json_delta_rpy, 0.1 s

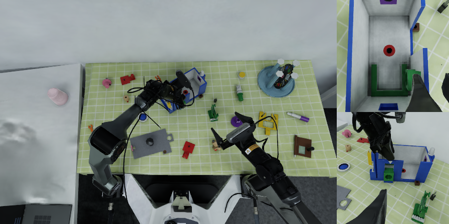R 215 -173 236, 80 46 -40, 53 -84 8, 100. L 377 -11 133, 25 -42 -88, -85 -53 1, 28. Camera -4 -1 999, 33 5 -94, 0 -100 -6

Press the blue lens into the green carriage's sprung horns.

{"left": {"position": {"x": 0.8, "y": -0.9, "z": -0.7}, "rotation": {"roll": 0.0, "pitch": 0.0, "yaw": 0.2}}}
